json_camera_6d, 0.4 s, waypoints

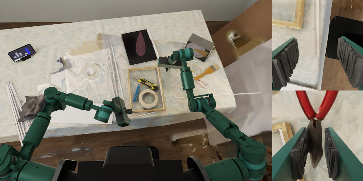R 215 -160 1261, 3 8 100, 99 12 -4, 19. L -54 157 1125, 25 32 91, 25 89 -39, 47. Camera 1155, 1 -40 -92
{"right": {"position": [0.215, -0.160, 1.261], "rotation": [0.126, -0.989, 0.073, 0.992, 0.124, -0.037], "gripper": 0.019}, "left": {"position": [-0.054, 0.157, 1.125], "rotation": [0.934, -0.326, -0.145, 0.250, 0.888, -0.385], "gripper": 0.047}}

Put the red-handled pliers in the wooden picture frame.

{"right": {"position": [0.155, -0.151, 1.252], "rotation": [-0.403, -0.914, 0.034, 0.902, -0.391, 0.180], "gripper": 0.004}, "left": {"position": [-0.054, 0.157, 1.125], "rotation": [0.934, -0.326, -0.145, 0.250, 0.888, -0.385], "gripper": 0.047}}
